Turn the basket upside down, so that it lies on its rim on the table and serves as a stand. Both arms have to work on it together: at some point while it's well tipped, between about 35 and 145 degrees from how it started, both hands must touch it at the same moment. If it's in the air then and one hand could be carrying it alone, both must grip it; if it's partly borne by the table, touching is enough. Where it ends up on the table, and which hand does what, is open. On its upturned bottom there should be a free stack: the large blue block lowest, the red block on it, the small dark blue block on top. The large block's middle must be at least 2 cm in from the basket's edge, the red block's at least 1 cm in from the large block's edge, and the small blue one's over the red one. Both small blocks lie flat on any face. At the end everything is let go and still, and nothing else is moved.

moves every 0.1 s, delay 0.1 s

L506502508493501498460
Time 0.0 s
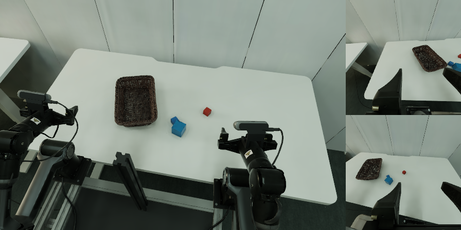C555 R550655342498549587600501501100 L403652365511549586599506484100

L512505516486502497460
L520508529478503494471
L527508537474503491490
L530513544472502489500
L532519546472500488500
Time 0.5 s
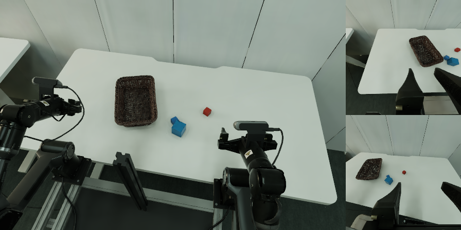C555 R550655342498549587600501501100 L409658374516571568598496481056

L532529547472498488500
L531537547472496489500
L530546543473495490500
L529551540474494490500
L526557534476493492500
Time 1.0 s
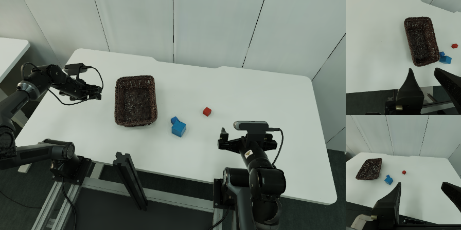C555 R550655342498549587600501501100 L421678393527592528596474493056

L525560529477492493500
L521556522482493495500
L518551516486494496500
L515538511492496497500
L512528508496498498500
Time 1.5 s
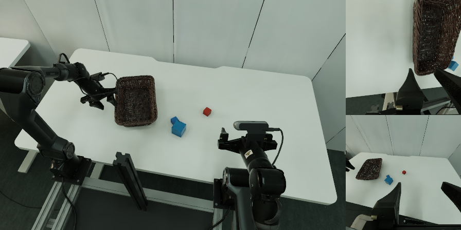C555 R550655342498549587600501501100 L428702400531595504595469510056

L508515507
L505506506
L504501504
L504499503
L503499503
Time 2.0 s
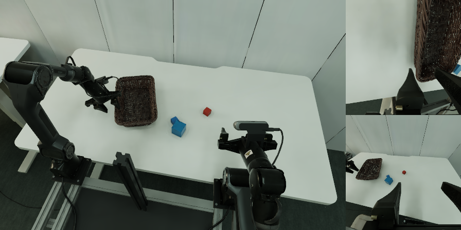C555 R550655342498549587600501501100 L429705401531595503594469511056

L503499503
L503499503
L502500502
hold
hold
hold
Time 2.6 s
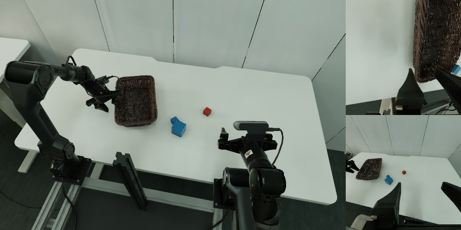C555 R550655342498549587600501501100 L430705402532595504594468511056

hold
L504512500
L508524500
L511533499
L512538495
L509532493
L505524494
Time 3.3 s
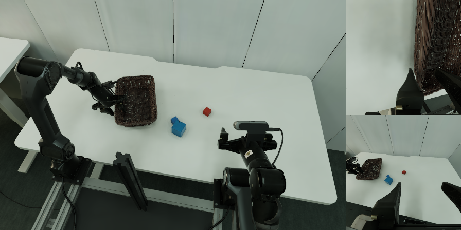C555 R550655342498549587600501501100 L435717403532595504594468510056

L501513495
L499507494
L499503493
L498503493
L498503493
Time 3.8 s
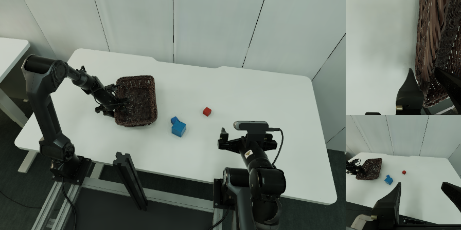C555 R550655342498549587600501501100 L436719403532595505594467510056

L498503493
L498502494
L499501496
hold
hold
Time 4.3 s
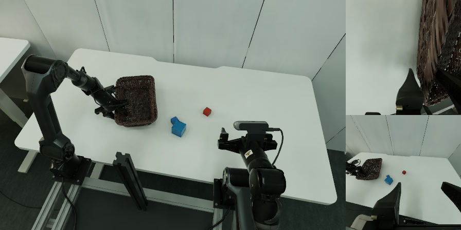C555 R550655342498549587600501501100 L435720401532595504594468511056

hold
hold
L500500500499499500460
L500500500499500500460
L500500500500500500460
L500500501500500500479
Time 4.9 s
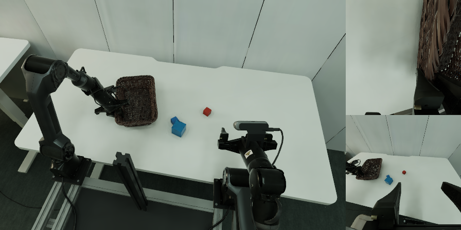C555 R550655342498549587600501501100 L435720401532595504594468511011

L500500501500500500489
L500500501500500500489
L500500501500500500489
L500488501
L500477502
R492491507496497502500 L509459511503503496490
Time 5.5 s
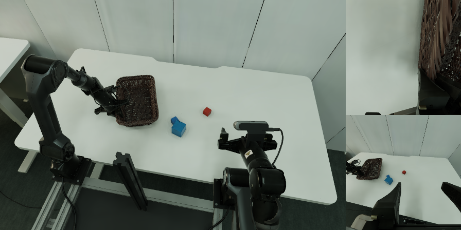C555 R550655342498549587600501501100 L435718401531595503594469512012

R485481514492493503500 L519445521507506492490
R477469529489489506500 L533443531511510487490
R472462541487486508500 L540448534512512485490
R474462552488485510500 L548453536513514483490
R478465559490485511500 L553455538514515481490
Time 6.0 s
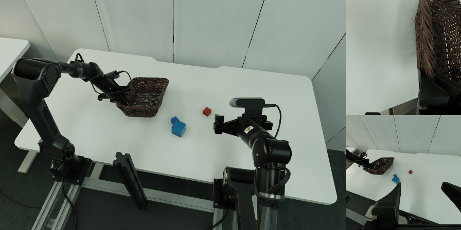C555 R542643354482561577598512513100 L446700412545589509589455496011

R484471563492486512500 L555460537514516480490
R489475565494487512500 L555463535515516480490
R493481567496489513500 L555465534515516480490
R497486569497490513500 L555465534516515479490
R502493570499491513500 L555468534517514479490
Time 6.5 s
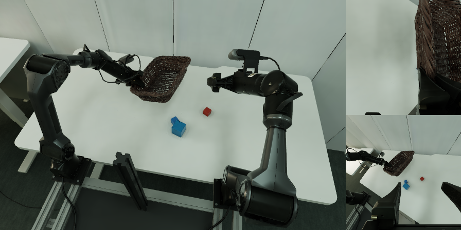C555 R538634381459563566591531527100 L466690427567573512573439469011

R505497570500492513500 L555470533518514478490
R508504570500493514500 L554475533519513478490
R509506568502493514500 L553477533520512478490
R507511560502494512500 L547482530518509479490
R504514552502495511500 L542485526517507480490
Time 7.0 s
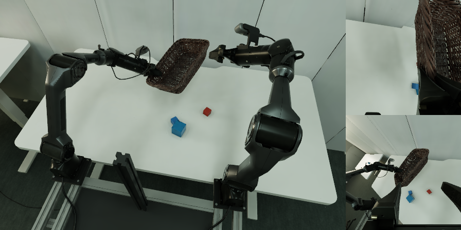C555 R541637411442555560581549533100 L485688441584552514550434444011

R498513537502496508500 L532486520514505484490
R494510526502497505500 L526486515511504487490
R495504515502498502500 L517483508507503490490
R496500508 L511480504505502492490
R498497504 L507478501504502493490
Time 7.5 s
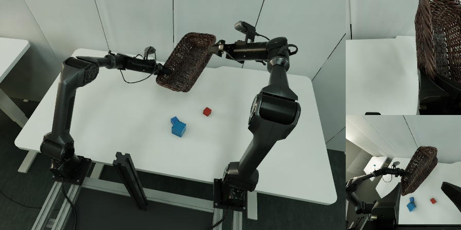C555 R540643420436551558576555535100 L493691447590541516541436435011

R499497503 L507478500503502494490
R499497503 L506478500503502494490
R499498503 L506479500502501495490
R499498502 L505482500502501495490
L503486500502501497490
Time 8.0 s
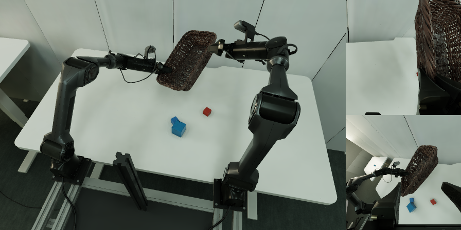C555 R540642421436550558576554536100 L494689447591538516538435434011

L502490500
L501494500
L500498500
hold
hold
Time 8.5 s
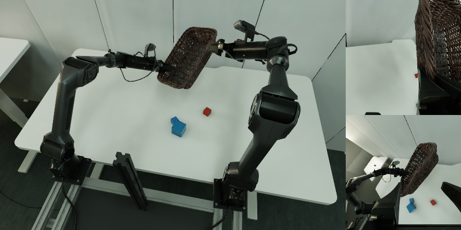C555 R540642421436550559576554537100 L495686447592536516537436433011

hold
R511512505501502492500 L497493511504499499490
R522523509502504484500 L494486522508499498490
R539536514503506472500 L487476539515497496490
R551545515504508463500 L480472550519496495490
R557544515505506458500 L472470554521495496490
R560539514505504456500 L469468554522495496490
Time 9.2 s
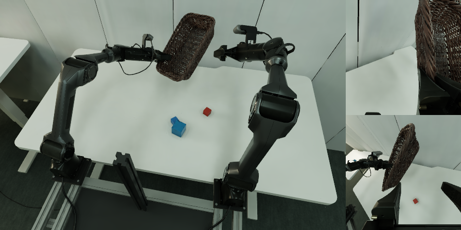C555 R554653427462564567592521533100 L491674461593526525535450420011

R557528513506501455500 L470470546520495497490
R555520512507499455500 L472474538518496498490
R549511512508496455500 L477483528513497498490
R544504513509494456500 L482489521510497499490
R536497515509492456500 L489498513504498499490
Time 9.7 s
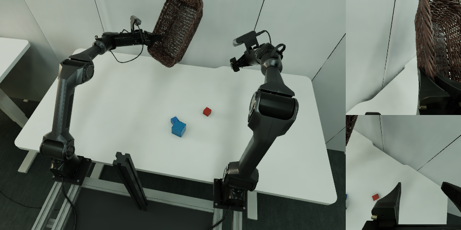C555 R575660434501566575585460534100 L480662476593515534537473411011

R530491516510490457500 L494503508
R520486517510487458500 L496505505
R512482518511485458500 L496506505
R501480518511483459500 L496506505
R493479518511482460500 L497505504
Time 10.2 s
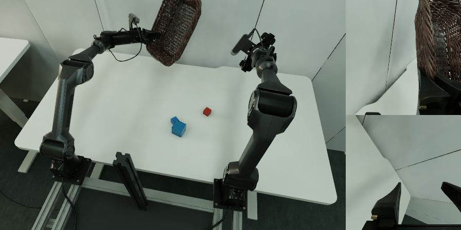C555 R584654442519546587541416535100 L480662477593514534537474411011

R482479517512480462500 L498503503
R474479516512478463500 L498501502
R464482514512475464500 L499500502
R456484512512474465500
R447489507512472467500
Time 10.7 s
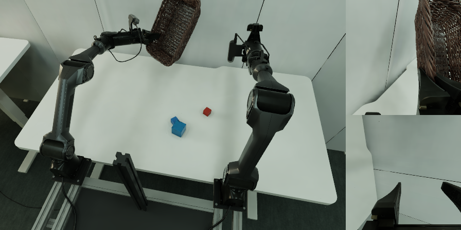C555 R574644450507521598484404522100 L480662477593514535537473411011

R441493503512471468500
R435498497512469470500
R430502492512467471500
R426508485512465473500
R423512480511464475500
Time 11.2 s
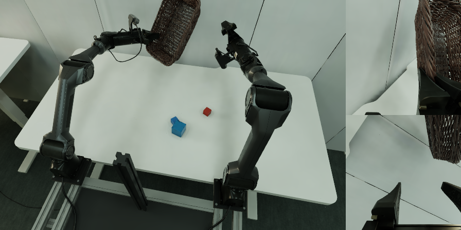C555 R549641450470506595443419487100 L479662478593514535538473412011

R429515478509467479500
R437517477508471482500
R452515484505478488500
R464511491504484492500
R479506496502491496500
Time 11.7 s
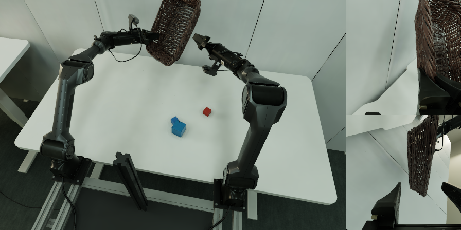C555 R525645444438506579437436456100 L479662478593514535538473412011

R490502498501496497500
R496501498
R498501498
R499502498
R499502498
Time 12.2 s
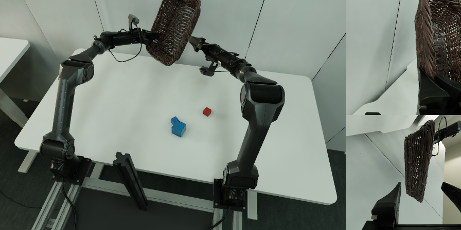C555 R522646444436506577438437453100 L479662478593514535538473412011

R499501498
hold
hold
hold
hold
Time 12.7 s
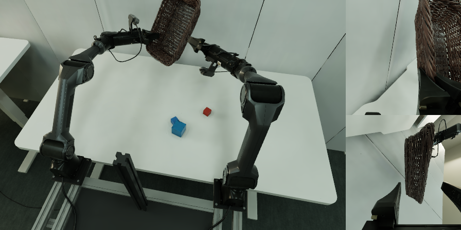C555 R522646443436507576437438453100 L479662478593514535538473412011

R489502510
R477504521500500499500
R467505535
R465506544
R475505536
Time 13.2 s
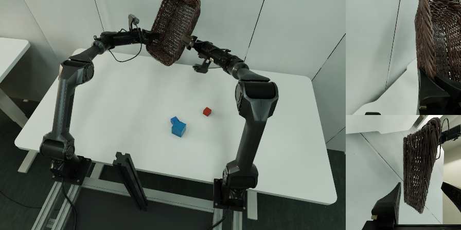C555 R512647452434508575437440451100 L479662478593514535538473412011

R484504526499502502500
R494502514499502502500
R500501508
R502501505
R502501504
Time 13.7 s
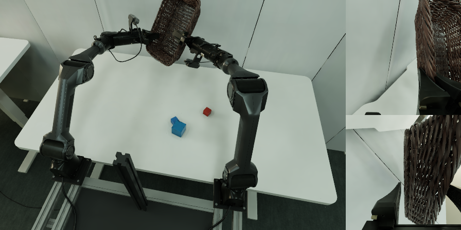C555 R507648457435508575437440451100 L479662478593514535538473412011

R502501504
R502501504
R502501503
R501501502
hold
hold
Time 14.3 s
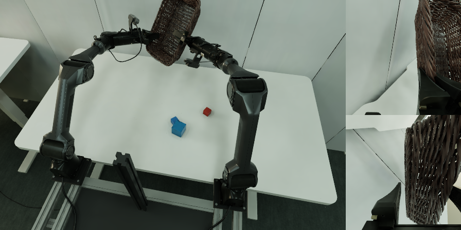C555 R508649458435508576437438453100 L479662478593514535538473412011

R500500500500500500460
R500500500500500500460
R500500500500500500460
R498499499501500500460
R499499499501500500460
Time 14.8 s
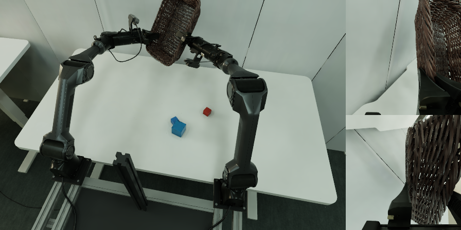C555 R508649458436508576437439453067 L479662478593514535538473411011

R499499499500500500460
R499499499
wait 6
L499501500500500500540
L500501500500500500540
L500501500500500501540
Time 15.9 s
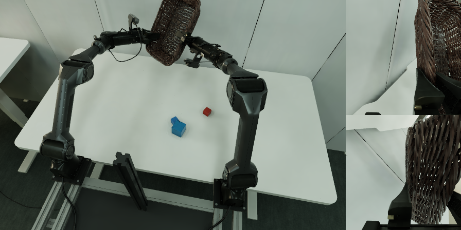C555 R508650458436509577437437455067 L479662478593513535538472412040

R500497499 L500502499500500501529
R501496499 L500502499500500501515
R501496499 L499502500501500501505
R501496499 L499503500
R500497499 L500504500
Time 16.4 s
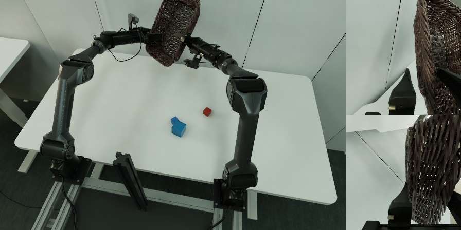C555 R508650458436509577437437455067 L479661478593513535538472412069

R501497500 L500504499
R500497500 L486502495
R500497499 L473499490
R500498500 L457489480499501502500
L447479472499501502500
L453468459496502506500
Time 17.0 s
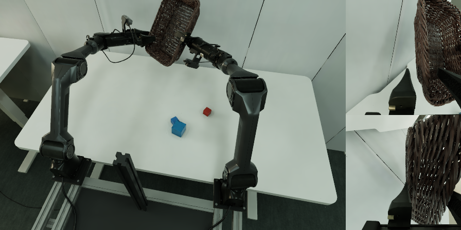C555 R507649458436508576437438454067 L467660473592516536540471413069

L464463449494503511500
R501489499499501506490 L473464441491501515500
R503478498498502511490 L477469436488500517500
R506463495496503520490 L474478435486495518500
R509452493495504528490 L470486436485491519500
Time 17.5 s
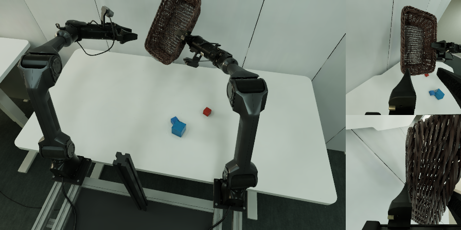C555 R508644458437504577441433455067 L454643450586537534546472416069

R510450492493504532490 L465494437486487519500
R511452492492504533490 L461499439487483519500
R513458492492503533490 L458506441488480519500
R513462492492502532490 L455510443490478518500
R512465492492500533490 L452515446492476517500
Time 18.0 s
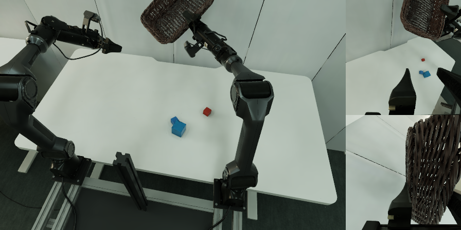C555 R513626455444487582468413464067 L441639424567562540566474430069

R512467491491499533490 L451518447493474515500
R512470491491498533490 L449522450495473514500
R513473491492498533490 L448524452496472513500
R513476492492498533490 L447528455499472512500
R514479492492497533490 L446530457500472511500
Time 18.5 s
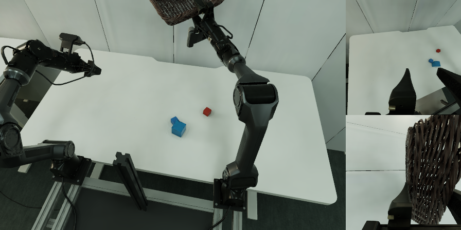C555 R519612452454473585511404475067 L419648398532578554592488463069

R515482493492497533490 L452530464501475510500
R516484493492496533490 L457528470502478509500
R516487494493496533490 L467522480503482506500
R516489495493496533490 L475517486503487505500
R517492495493496532490 L486509494502492502500
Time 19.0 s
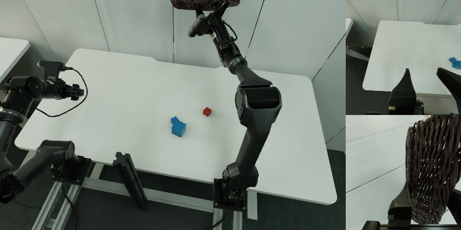C555 R526606449467464587552416485067 L403658384506579562600500491069

R517495495493496532490 L493503500501496501500
R518498496493496533490 L498499503
R518500497494496533490 L499499503
R518504498494496533490 L499499503
R518506498494496532490 L499499503
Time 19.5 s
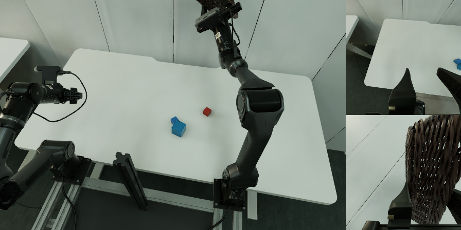C555 R534605448481462590583445494067 L402659383503578562600500494069

R518508498495496532490 L499499503
R518510499495496532490 L499500502
R518513499495497532490
R518516499495497532490
R519519499496498532490
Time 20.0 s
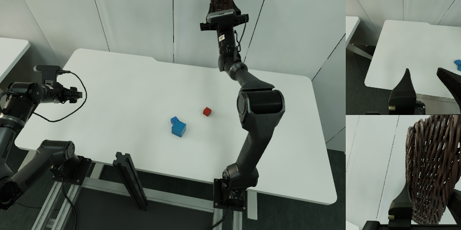C555 R542610448495465594599485499066 L402659383503578563600500495069

R519521499496499532490
R519524499496499532490
R519526500496500532490
R518529499496501532490
R518532499496501531490
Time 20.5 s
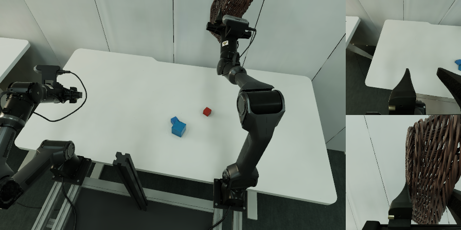C555 R551619447512473596596529497066 L401659383503578563600501495069

R518537499496502531490
R518540499496503531490
R518544498496504530490
R518548498496505530490
R517551496496506530490
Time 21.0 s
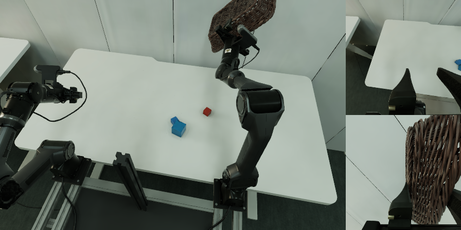C555 R559633445527487595574567488066 L401659383503578563600501495069

R517553495496507530490
R517555492497509529490
R517557490497510528490
R516559487497511528490
R516561485496512527490
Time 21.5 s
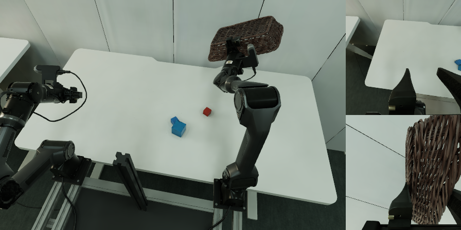C555 R568654441543506590537590477066 L401659383503578563600501495069

R516563481496513526490
R515565479496515526490
R515567474497516525490
R515569471497518524490
R514564470497517520490
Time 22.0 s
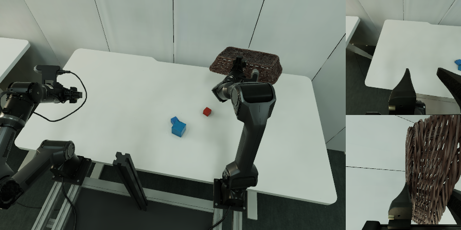C555 R576678431556528578496595469066 L401659383503578563600501495069

R512559471497516517490
R509549474497514512490
R507542477497512510490
R504528485497507505490
R501517492498503502490
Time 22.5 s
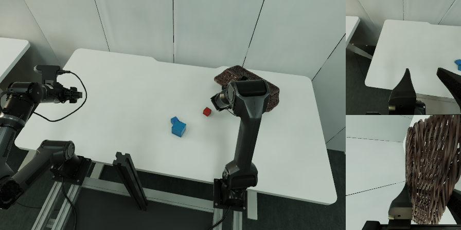C555 R580695422564541564471591470066 L401659383503578563600501495069

R499509496
R499507497
R498507497
R498508497
R498507498
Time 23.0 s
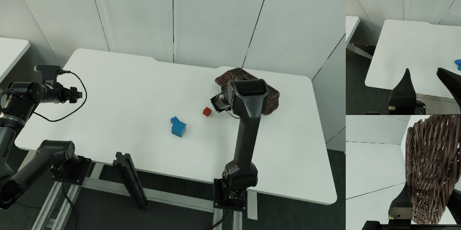C555 R580697421565542564471591470066 L401659383503578563600501495069

R499504499
hold
hold
R501506497500501501490
R502513493499503502490
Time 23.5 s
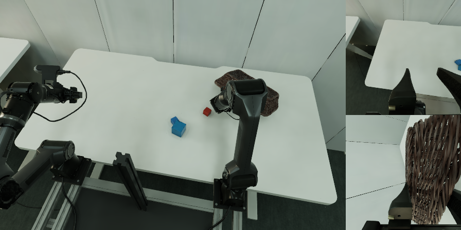C555 R580698420565542563471591470066 L401659383503578563600501495069

R502515492499503503490
R502514493499503502490
R502511495500503502490
R502509497
R501505498
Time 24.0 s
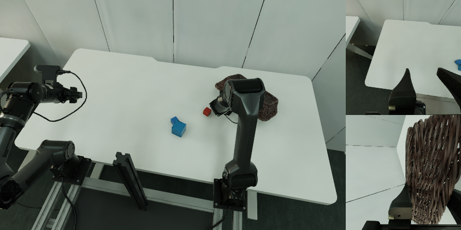C555 R581703418566544561468590470066 L401659383503578563600501495069

R501504499
R500503499
R500503499
R500503499
R500503499
R500503499
R500503499
R500502499
R500502499
R500502499
R500502499
R499502499
R499502500
R499502500
R500502499
hold
hold
R499502500
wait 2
R500504500496500503535
R501506501494500506535
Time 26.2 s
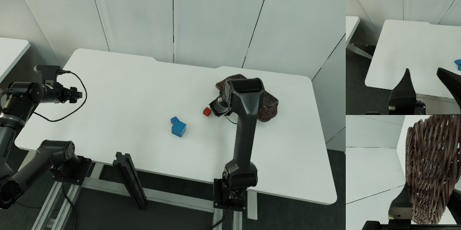C555 R581703418567544560468590470073 L401659383503578563600501495069

R495516497492499509526
R493517495494501510507
R490516494498502507500
R490516493499502505500
R491515492500503504500
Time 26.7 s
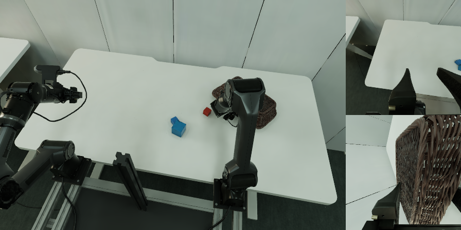C555 R578713414560558555459581459099 L401659383503578563600501495069

R490513493500502503500
R491508494500502504500
R492504495500502504500
R492500494499502506500
R490499493497503507500
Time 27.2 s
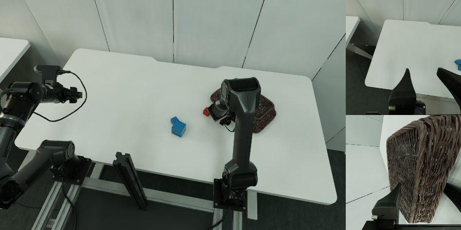C555 R575718411558562553456578456099 L401659383503578563600501495069

R488493491497502507500
R487487490497502506500
R484478487499502504500
R480473485
R477468492501496501500
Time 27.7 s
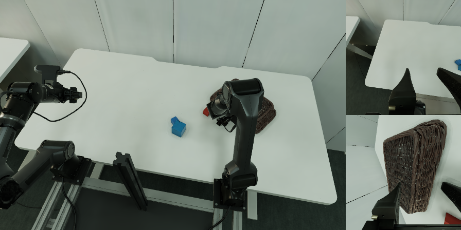C555 R569714406554569549451573452099 L401659383503578563600501495069

R477466500502490500500
R470466511501480498500
R461468517500473497500
R455473520499468496500
R452475522499465495500
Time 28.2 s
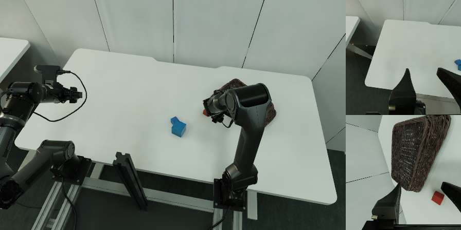C555 R556703408540568561468573439099 L401659383503578563600501495069

R451477521500465494500
R451477520501465494500
R451477518502465493500
R451477516502465493500
R451478513502465492500
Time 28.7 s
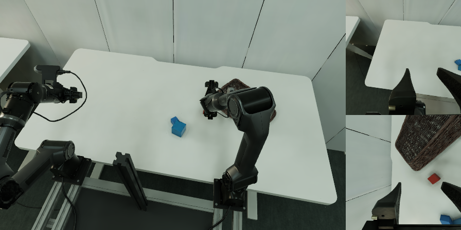C555 R537698413513569571509571430099 L401659383503578563600501495069

R452479510502465491500
R454480506503466490500
R455481504503466490500
R457483501503466490500
R459484498503466489500
